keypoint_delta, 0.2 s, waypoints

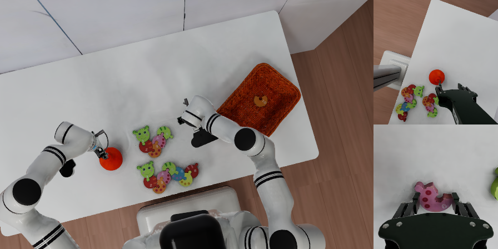R 13 1399 216, -4 99 12, -93 1 -38, 49. L -289 1278 100, -1 100 0, -52 0 85, 63. Camera 1417, 0 99 13, 100 0 0

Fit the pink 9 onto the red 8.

R501500500489501494510500504 L499500500497501504502501497
